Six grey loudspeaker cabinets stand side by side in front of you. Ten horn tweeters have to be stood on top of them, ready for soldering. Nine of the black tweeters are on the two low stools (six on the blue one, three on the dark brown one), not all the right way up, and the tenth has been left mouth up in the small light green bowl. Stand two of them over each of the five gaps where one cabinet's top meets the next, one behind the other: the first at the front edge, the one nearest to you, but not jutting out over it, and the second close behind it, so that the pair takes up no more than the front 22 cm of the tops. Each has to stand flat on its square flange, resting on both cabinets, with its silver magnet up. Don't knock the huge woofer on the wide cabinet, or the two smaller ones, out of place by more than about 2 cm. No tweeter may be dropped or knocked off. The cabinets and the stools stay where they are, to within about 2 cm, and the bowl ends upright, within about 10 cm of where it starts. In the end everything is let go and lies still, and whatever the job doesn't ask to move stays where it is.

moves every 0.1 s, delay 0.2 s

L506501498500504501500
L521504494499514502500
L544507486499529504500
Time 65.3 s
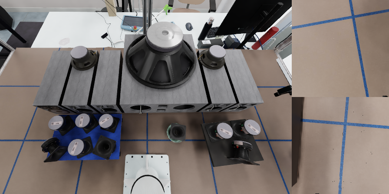C566 R708655324503600500600497507088 L292647318503600503599498486088

L571509475498547505500
L596508463497563506500
L617504451497577505500
L596501459497562504500
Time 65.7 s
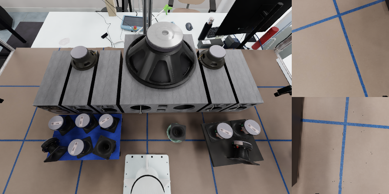C566 R708655324503600500600497507088 L303649314500600501592501460088

L604494451498568502500
L609486444498570501500
L616478437498575499500
L592480449499559499500
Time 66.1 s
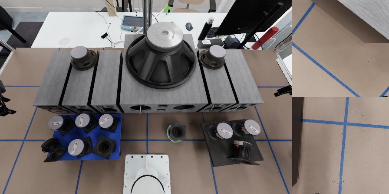C566 R708655324503600500600497507088 L329649302497600500555502416088

L587476450499556497500
L574476455499548497500
L560478463499539497500
L542484474500527497500
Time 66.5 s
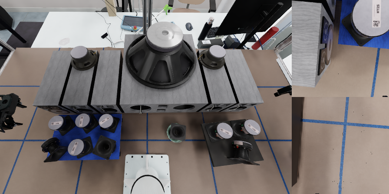C566 R708655324503600500600497507088 L352644289498600500505500400088

L526489484500517498500
L514494491500509499500
L507497496500505500500
L503499498
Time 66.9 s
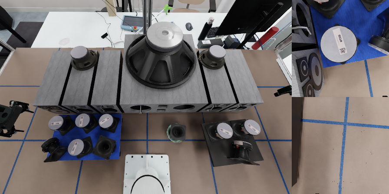C566 R708655324503600500600497507088 L362641283500600500484500401088

hold
hold
hold
hold
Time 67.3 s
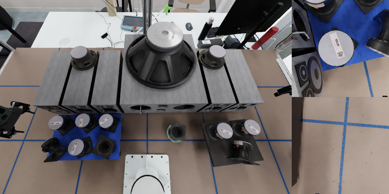C566 R708655324503600500600497507088 L362640282500600500481500402088

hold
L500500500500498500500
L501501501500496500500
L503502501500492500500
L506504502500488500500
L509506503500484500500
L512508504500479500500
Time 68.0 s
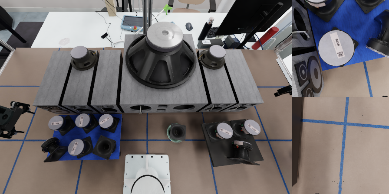C566 R708655324503600500600497507088 L363641282500600500485500401088

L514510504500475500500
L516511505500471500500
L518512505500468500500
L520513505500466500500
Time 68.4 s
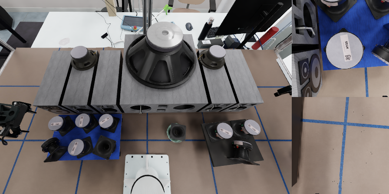C566 R708655324503600500600497507088 L366642283500600500503500400088

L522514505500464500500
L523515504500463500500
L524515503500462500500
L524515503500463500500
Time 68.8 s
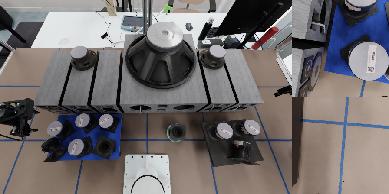C566 R708655324503600500600497507088 L370645284500600500528500404088

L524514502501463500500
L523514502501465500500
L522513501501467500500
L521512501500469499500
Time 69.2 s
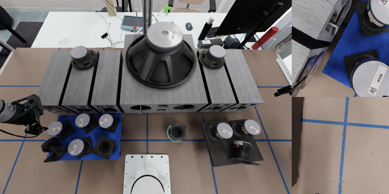C566 R708655324503600500600497507088 L375648284499600500556500417088

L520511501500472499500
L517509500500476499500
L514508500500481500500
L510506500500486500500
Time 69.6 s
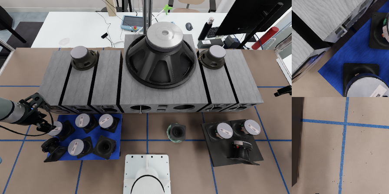C566 R708655324503600500600497507088 L380651284500600500576500435088

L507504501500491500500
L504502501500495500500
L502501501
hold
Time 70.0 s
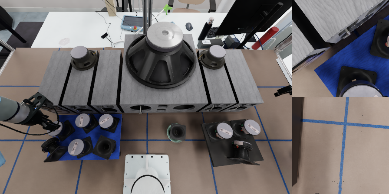C566 R708655324503600500600497507088 L383653284500600500584500446088

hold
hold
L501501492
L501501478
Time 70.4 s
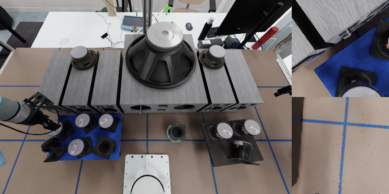C566 R708655324503600500600497507088 L383653284500600500585500447088

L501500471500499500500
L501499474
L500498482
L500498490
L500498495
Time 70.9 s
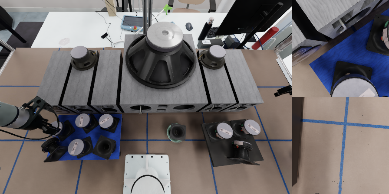C566 R708655324503600500600497507088 L383653279500600500585500448088

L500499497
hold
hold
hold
